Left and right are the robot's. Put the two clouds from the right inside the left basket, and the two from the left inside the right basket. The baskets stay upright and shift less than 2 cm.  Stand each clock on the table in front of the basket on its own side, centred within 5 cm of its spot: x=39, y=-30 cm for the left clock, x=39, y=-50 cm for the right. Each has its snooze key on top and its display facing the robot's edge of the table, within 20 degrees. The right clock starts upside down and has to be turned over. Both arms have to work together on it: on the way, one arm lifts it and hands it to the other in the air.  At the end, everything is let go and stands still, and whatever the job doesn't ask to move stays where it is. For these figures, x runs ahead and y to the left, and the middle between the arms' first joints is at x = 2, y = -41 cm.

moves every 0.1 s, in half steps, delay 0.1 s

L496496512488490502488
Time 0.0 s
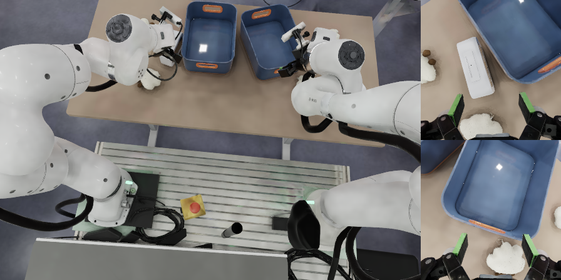C570 R578722405486585551582481554083e614613278 L467724419522586545582509443082e411613301

L492494524476480505488
L492486537469476509491
L494488536471476509500
L494492530470476507500
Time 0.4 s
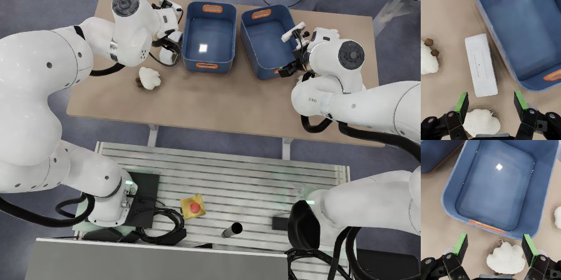C570 R578722405486585551582481554083e614613278 L466723423514594532589503454070e413613305

L492492531472476506500
L497494520484488504500
L501496508
L500500496
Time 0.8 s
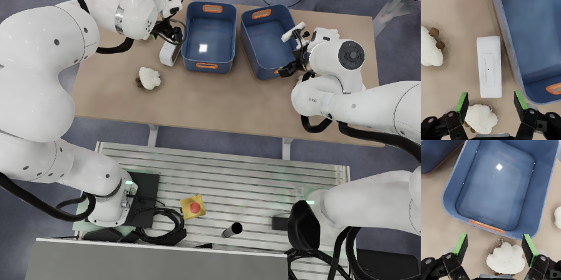C570 R578722405486585551582481554083e614613278 L465722428507598519594500465070e416614314

hold
hold
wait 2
R516496503499480503500 L500518506
R532490505495460504500 L502536510500498500500
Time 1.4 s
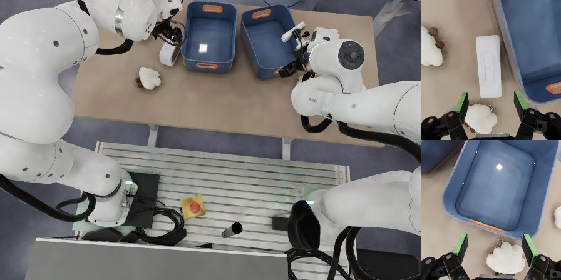C570 R579722405485585551581481556083e616613278 L465722428507598520594500465070e416614314

R545490507493450509500 L503550514
R543488506493448509500 L503548514
R540496504493446509500 L502536510
R541500506493448509500 L500530506
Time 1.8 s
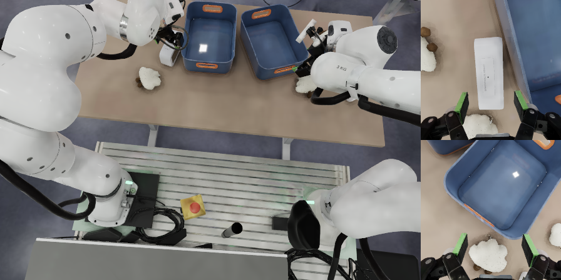C570 R587720406467586539558486580083e628614280 L465731430507598519594500466070e418615320

R538502509494452507500 L500526506
R540508509494452507500 L500528506
R540512509494452507500 L500518504500498500460
R540508511494452507500 L501508502500498500460
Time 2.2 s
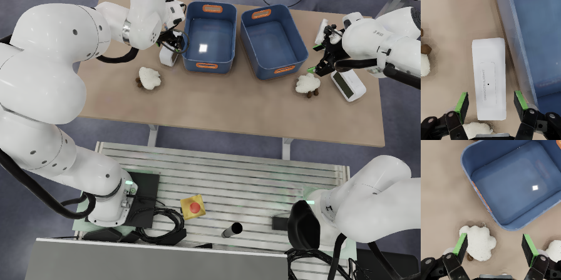C570 R596722407452585520526492596083e631615287 L466737431507598519594500466068e420616323

R540508511494452507500 L498498501501500502460
R540508511494452507500 L498498501501502502460
R543508514494452507500 L500500500500500500460
R543510512493452505500 L500500500500500500460
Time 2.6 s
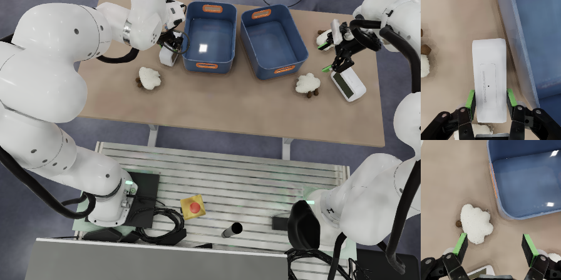C570 R606724408445583498490496599083e614617304 L466737431507598520594500466047e420616324

R543508507494452507500 L497482503500500500460
R543498507495452508500 L494464507
R543500507494454507500 L491434510
R542510510491454505500 L490422508
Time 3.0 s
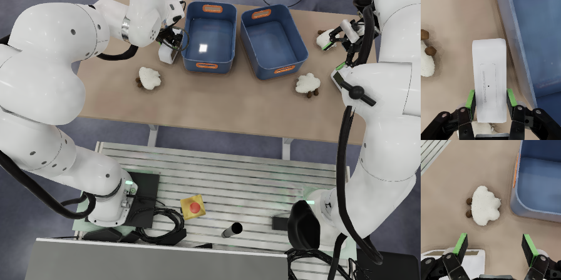C570 R615725409447581475456499590083e601627325 L465732432507598520594500466047e419616322

R522506507495474504500 L494418507
R506496504498494501500e527498503 L495420504
R495492498e527478479 L499436503
R499496496 L500450500
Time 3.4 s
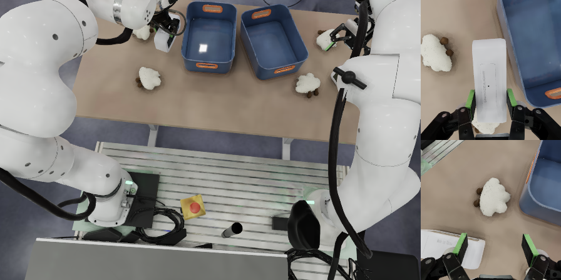C570 R619727410450579464442500582083e603634334 L464715434507598520594500466047e417614316

L500480500
R498506501 L500494500
R497496503
R502494499
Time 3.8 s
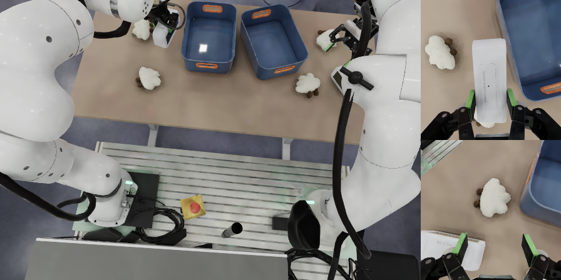C570 R619727410450579464442500581083e605632333 L464711433507598520594500467047e416614314

R501498497
hold
hold
hold
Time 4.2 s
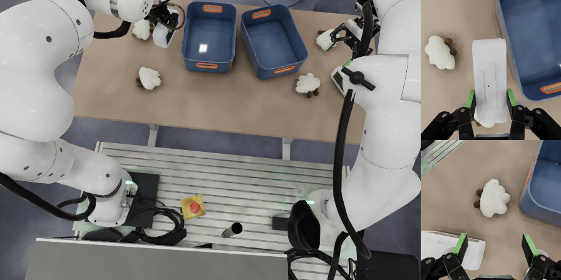C570 R619727410450579464442500582083e605631331 L464711433507598520594500466047e416614313

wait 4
R488510485510506492500 L511488483500516500490
R477518472522512485500 L522478466500532500490
R462528454530514483500 L529470446499542498490
R464530454529514481500 L528474443500546500490
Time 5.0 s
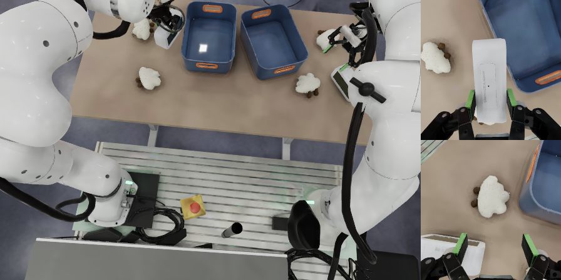C570 R616729407454585475446496584083e605625323 L467708429510598519587500451047e415614311

R476540470515508488500 L532486441498546501490
R477542483 L533494441498546501490
R489546498e486510525 L535502438499548498490
R481546501e491508521 L534506436499548498490
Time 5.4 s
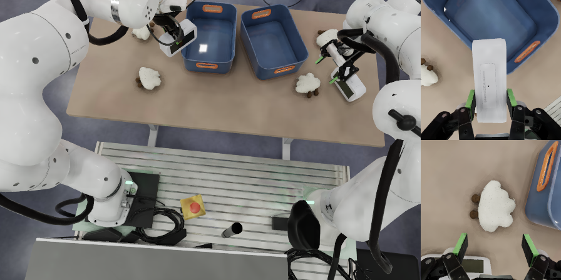C570 R610737402459590485450491586083e609618309 L475705417516598513564500423047e413613304

R482536496 L535510434500548500490
R487530494 L536510437500546500490
R486530497 L535510438500546500490
R486530497 L532510437500548500490
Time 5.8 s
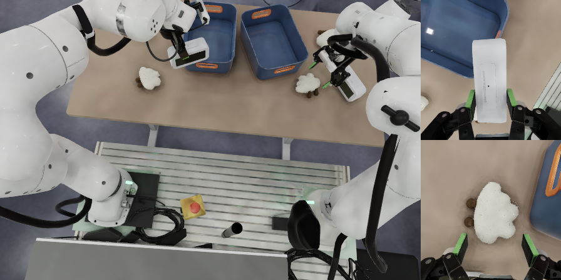C570 R607745401459590485450491586083e607619312 L484707402520598506528500404047e410613300

R493518498503500501460 L532514441500548500490
R500508500503500501460 L530518444498546501490
R502502499500500500460 L524532455498536501490
R500500500498500501460 L521542464499528498490
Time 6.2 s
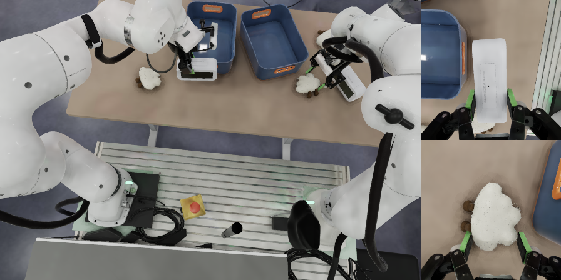C570 R606747401459590486450490586066e606620314 L490710392520598500498500400047e409613299

R500502500498500501460 L512568481499514498490
R500502500500502500460e508500499 L507586489
R502482499500502500460e520492486 L503584497
R501460497 L502570499
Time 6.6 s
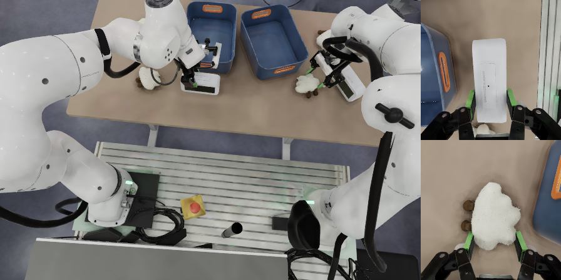C570 R606746401459590486450491586061e607619312 L492727388521598497488499401047e412613303

R499428498 L500546500
R499416498 L500532500
R501410497 L502526499
R501412497 L500526500
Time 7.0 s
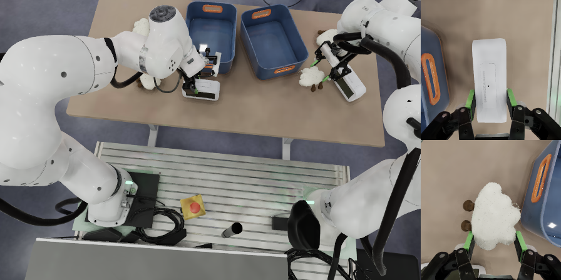C570 R606732401459590487450490586061e613616305 L492734388521598497488500401047e415613307

R501432497 L500518500
R499448498 L500504500
R499478498 L499496498500500500523
R499492498 L499498496500500500523
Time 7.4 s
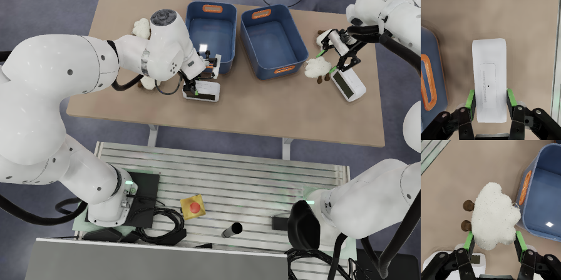C570 R606719401459590487450490586061e618615298 L493737388521598497488500401047e416614308

L499500496501500502523
L499500496501500502517
L497500499501500502507
hold
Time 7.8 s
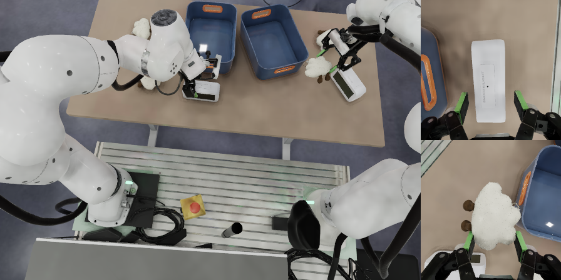C570 R606719401459590486450490586061e619615298 L493737388521598498488500401070e416614308

hold
hold
hold
hold
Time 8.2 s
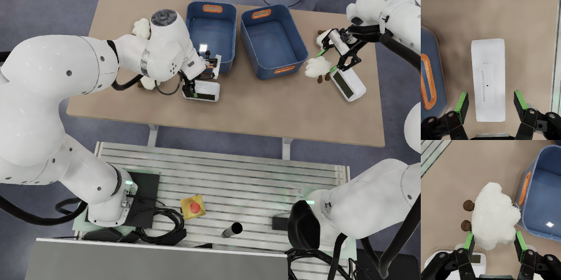C570 R606719401459590486450491586061e619615298 L492737388520598498488500401070e415613307

R481492511500506500490 L496478500
R463482522499512498490 L492454501
R436470539500520496490 L489440500
R423466546500526496490 L490446502
R409472553500530496490 L486474503498482501500
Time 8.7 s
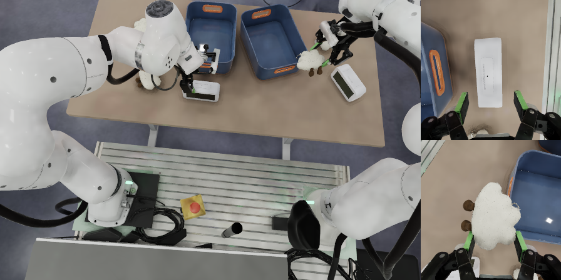C570 R596714406460591490460492592061e617615299 L491727388520598498488500401070e412613303

R408482556500532496490 L481490505499464498500
R405498561502532495490 L472504504502456499500
R403506561500530496490 L472508504502452499500
R405514561500530496490 L470508505501452502500
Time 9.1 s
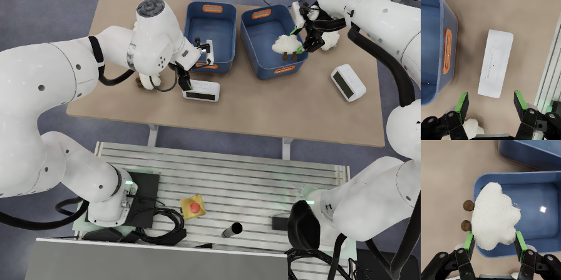C570 R577711418462592500483493598061e610616302 L486725389521598503516500401070e409613298

R403514561500530496490 L470508507500452500500
R403516560500532496490 L470506505500452500500
R405514559500532496490 L470506505502452499500
R408514562500530494490 L470506507503452501500
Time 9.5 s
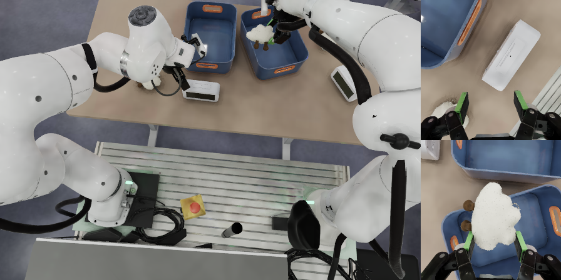C570 R556714430466594508506493600061e597620310 L479727390518598510551499414070e408614293

R405514561500530496490 L470506507503452501500
R405514561500530496490e443546547 L470506505501452502512
R405516561500532496490e445552548 L470506505500452500512
R408514562500532494490 L470506505500452500510
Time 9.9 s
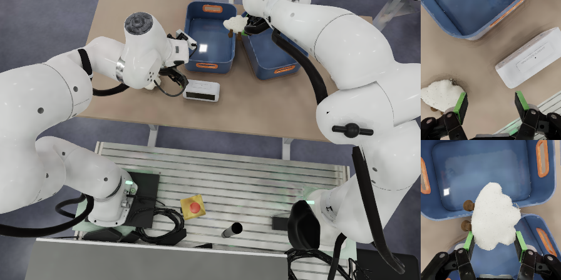C570 R533718443474595516531492595061e582631320 L472728391512598516582500442081e410615288

R406514563500530494490 L470508507503452501500
R410524557498530494490 L470506507503452501500
R417530558500532496490 L470506507500452500500
R453556539501518497490 L470506505500452500500
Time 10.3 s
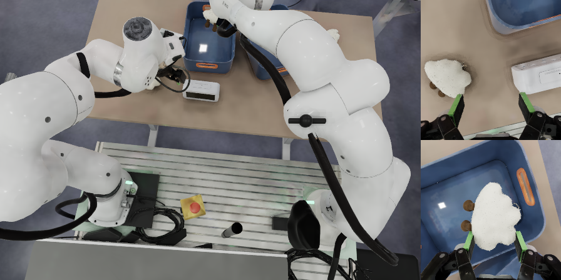C570 R516722454481596521549491587061e572643328 L466730392506598520596500472082e412615284

R479576518 L472506504501452502500
R504570505 L472506504501452502500
R500548504 L468504506500452500500
R496536500 L470506505500452500500
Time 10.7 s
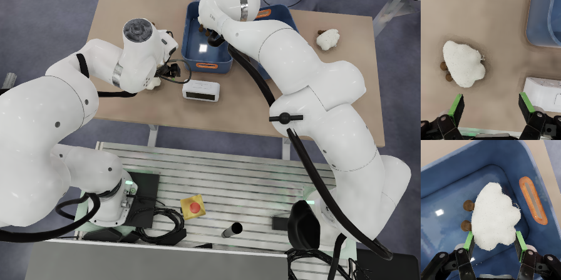C570 R512735457483596522553490584061e567654333 L459731393498598521600500509082e416616282

R501536502 L472504504501452502500
R501522504498500501515 L472506504501452502500
R501506502499500503515 L470504507500452500500
R499496503499500503515 L484502504500474500500
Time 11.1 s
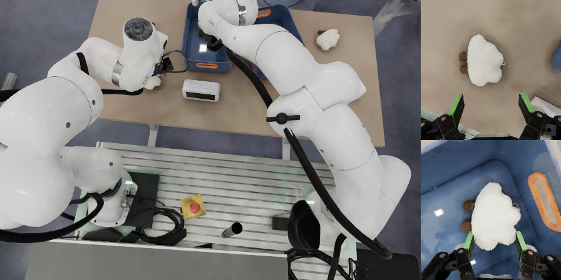C570 R511741457484596522553490584065e566655334 L452732394491598519589500545082e420617282

R500502500501500502509
R500504500 L507498502
hold
hold
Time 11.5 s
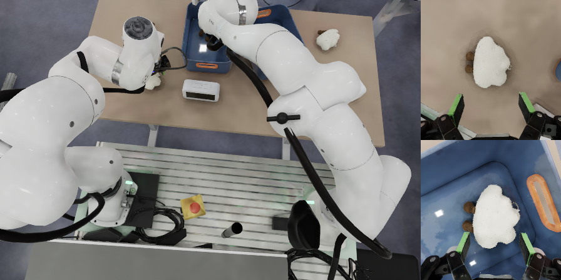C570 R511741457483596522553490584077e566655334 L451733394489598518586500551082e421617282

hold
hold
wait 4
R503478490 L497520499
R506458481 L496540500497500499500
